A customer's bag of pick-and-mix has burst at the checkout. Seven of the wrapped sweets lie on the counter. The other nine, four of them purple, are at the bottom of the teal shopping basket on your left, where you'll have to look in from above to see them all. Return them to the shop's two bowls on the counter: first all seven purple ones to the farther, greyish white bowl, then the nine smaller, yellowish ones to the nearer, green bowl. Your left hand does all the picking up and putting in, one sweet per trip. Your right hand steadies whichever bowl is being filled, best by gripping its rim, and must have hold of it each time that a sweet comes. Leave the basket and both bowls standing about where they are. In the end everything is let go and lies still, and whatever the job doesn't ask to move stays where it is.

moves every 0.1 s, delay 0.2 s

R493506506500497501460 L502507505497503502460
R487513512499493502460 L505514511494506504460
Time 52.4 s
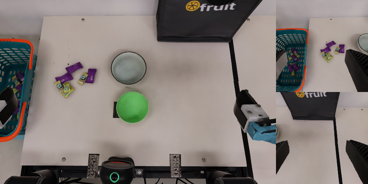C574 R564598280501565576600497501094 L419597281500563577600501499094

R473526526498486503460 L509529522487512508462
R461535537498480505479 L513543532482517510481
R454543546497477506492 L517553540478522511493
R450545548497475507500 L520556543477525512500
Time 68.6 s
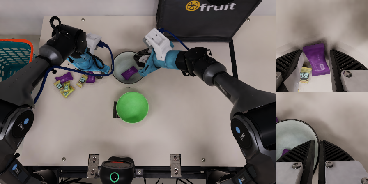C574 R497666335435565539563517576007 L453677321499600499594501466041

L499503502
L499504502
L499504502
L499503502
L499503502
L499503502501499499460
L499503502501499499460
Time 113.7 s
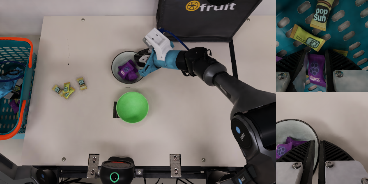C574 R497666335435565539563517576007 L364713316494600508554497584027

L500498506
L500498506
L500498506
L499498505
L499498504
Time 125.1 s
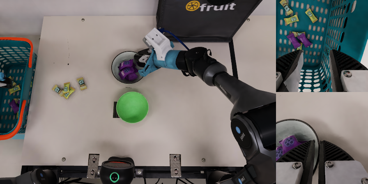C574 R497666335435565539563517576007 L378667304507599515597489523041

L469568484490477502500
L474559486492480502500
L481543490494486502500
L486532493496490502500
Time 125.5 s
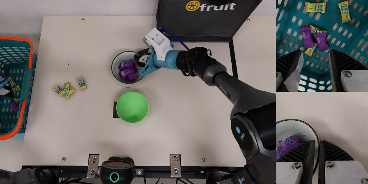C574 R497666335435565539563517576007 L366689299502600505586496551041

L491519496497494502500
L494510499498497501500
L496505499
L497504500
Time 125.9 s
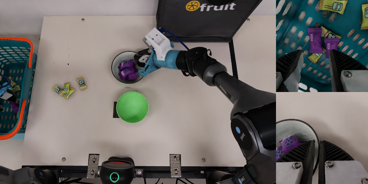C574 R497666335435565539563517576007 L362699297500600501579499561041

L497504500
L497504500
L498503500
hold
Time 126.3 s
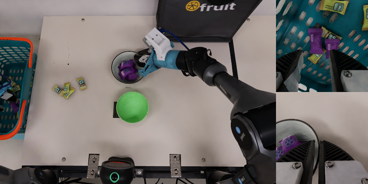C574 R497666335435565539563517576007 L362699297500600500579500562041

hold
hold
hold
hold
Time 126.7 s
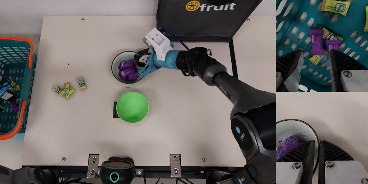C574 R497666335435565539563517576007 L361700297500600500579500562041

L507504504500498500500
L513508509500497500500
L519515513500496500500
L521521515501495500500
L516524510501496500500
L511524505
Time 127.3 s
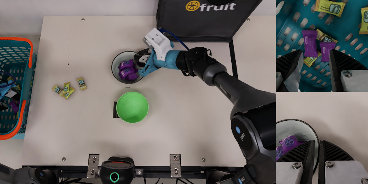C574 R497666335435565539563517576007 L365702300500600500576500565041

L507520500
L505516499
L504510499
L504506498
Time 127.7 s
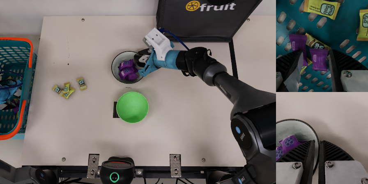C574 R497666335435565539563517576007 L367709302499600500575501567041

L505506497
L505506497
L505506497
L505506497
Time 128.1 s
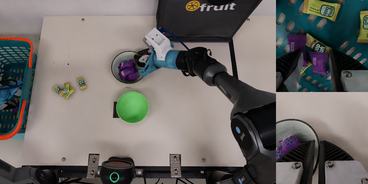C574 R497666335435565539563517576007 L367710302499600501574500567041

L505505497
L505505496
L504504496
L504504496
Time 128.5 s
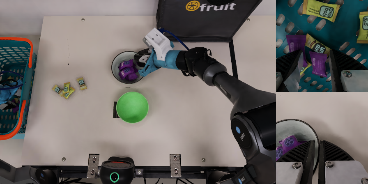C574 R497666335435565539563517576007 L367710303498600501575500567041

L504504496
L507505497
L509506498
L510508498
L511510498
L510509496
L506505498
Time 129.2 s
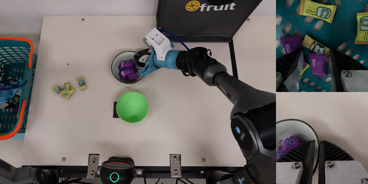C574 R497666335435565539563517576007 L368711303498600502575500566041

L502502503
L501502503
L501501503
L501501503
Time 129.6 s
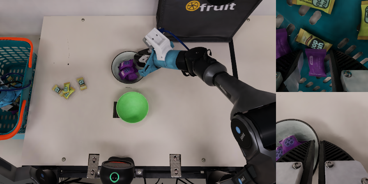C574 R497666335435565539563517576007 L370714302500600499575501566041

L501501503
L501501503
L501501502
L501501502
L501501502
L501501502500500500460
L501501502500500500460
L500501500500499500469
L500501500500499500469
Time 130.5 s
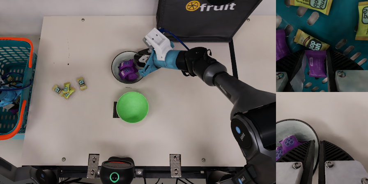C574 R497666335435565539563517576007 L370714302499600500575501566031

L500501500500500500469
hold
hold
hold
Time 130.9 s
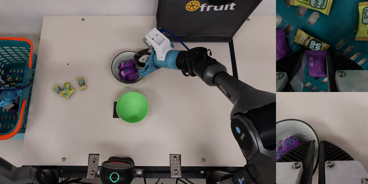C574 R497666335435565539563517576007 L370714302499600500575501567031

hold
L500490502501502499490
L500479504502505499490
L502455507504511497490
L502432511506515496490
L506416513508519496490
L508409515510521497490
L515408515511523497490
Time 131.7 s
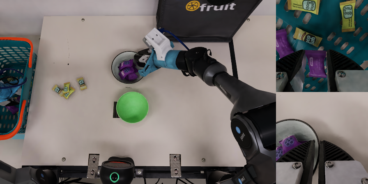C574 R497666335435565539563517576007 L372702305503600503582496557031

L521409514512524498490
L532414513512526498490
L542418514513527499490
L556428514513528499490
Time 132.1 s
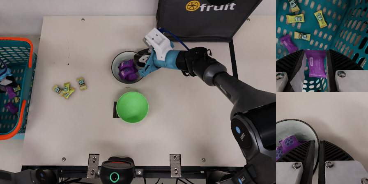C574 R497666335435565539563517576007 L376676309508599514593488536031

L565436514514528498490
L573448513514528497490
L578457512514527496490
L582467510513526496490
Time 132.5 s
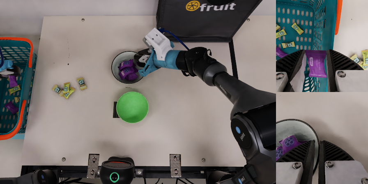C574 R497666335435565539563517576007 L393656315515596523599484505031

L584473508512525496490
L584477508512525496490
L583478509513524495490
L583480510513523495490
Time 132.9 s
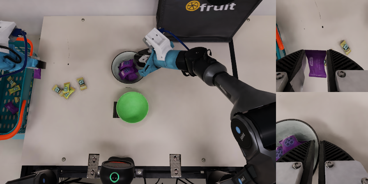C574 R497666335435565539563517576007 L420648319527592528595480475031

L583481509513523495490
L583483509512523495490
L583485511512523496490
L583489511513523496490
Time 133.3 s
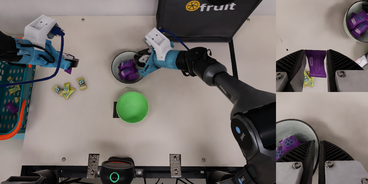C574 R497666335435565539563517576007 L448645322539587529583480449031

L583493509513523496490
L575505503512523498490
L568516498511522500490
L548523494509518502490
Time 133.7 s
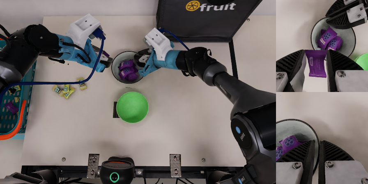C574 R497666335435565539563517576007 L475647324549583526566484427031

L532526493508514503490
L516520493506508503490
L508514494504505502490
L504504497502503501490
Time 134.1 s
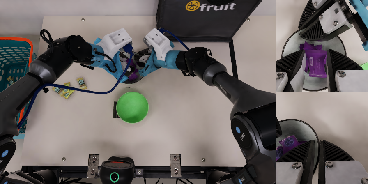C574 R497666335435565539563517576007 L490658322551583522551491415031

L503496499502502500490
L503492500
L502491500
L502491500
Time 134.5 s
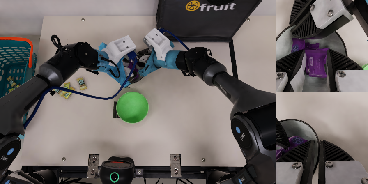C574 R497666335435565539563517576007 L491663320550584521550493413031

L501491501
L501492501
L501492501
L501493501
L501494500
L501495500
L501497500
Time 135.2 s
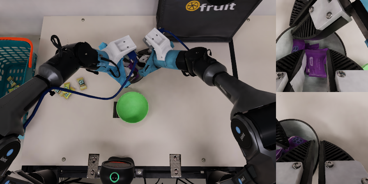C574 R497666335435565539563517576007 L492662320550584522549494413031

hold
hold
hold
hold
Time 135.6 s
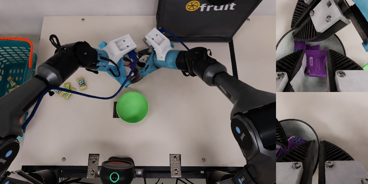C574 R497666335435565539563517576007 L492661321550583522549494413031

hold
hold
L500500500500500500514
L500500500500500500509
L500500500500500500506
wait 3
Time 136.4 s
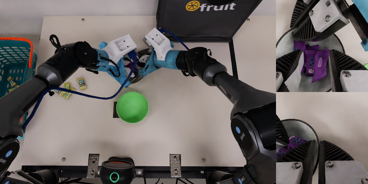C574 R497666335435565539563517576007 L492661320550584522549494413040

L493492499500497499500
L485483498500495499500
L464474495499488499500
L445471492498481500500
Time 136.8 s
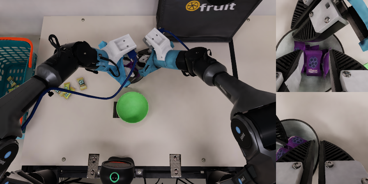C574 R497666335435565539563517576007 L492659320551583523549495413040

L428478490495476500500
L421485489494474500500
L417494488493473501500
L416500487492473501500
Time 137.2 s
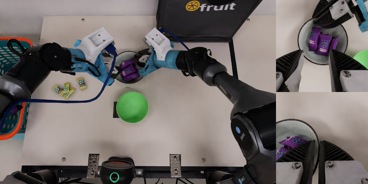C574 R497666335435565539563517576007 L475647318547582533564494424040

L416505487491473501500
L416508486491473501500
L416510485491473502500
L416510485492473502500
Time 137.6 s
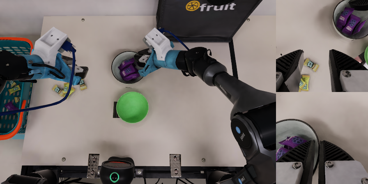C574 R497666335435565539563517576007 L448645315535585540584490447040

L417512484492472502500
L418513484491472501500
L418517483491472501500
L419520482491472501500
